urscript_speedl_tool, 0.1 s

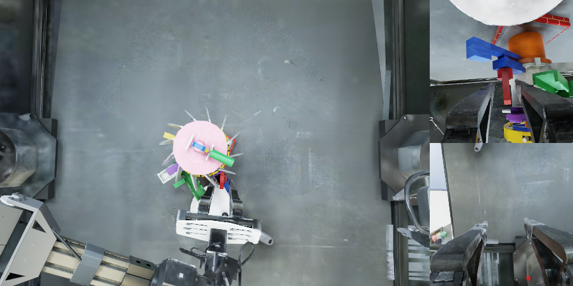R 297 479 -84, -39 90 -18, 3 21 98, 42. L 15 607 -49, 8 70 71, -99 0 11, 22. Camera 721, 0 100 6, 100 0 0

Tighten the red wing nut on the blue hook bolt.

speedl(in_tool([0.000, 0.000, 0.000, 0.00, 0.00, 0.00]), a=5) # right
rq_move(75) # right
speedl(in_tool([0.000, 0.000, 0.000, 0.00, 0.00, 0.00]), a=5) # left
rq_move(149) # left
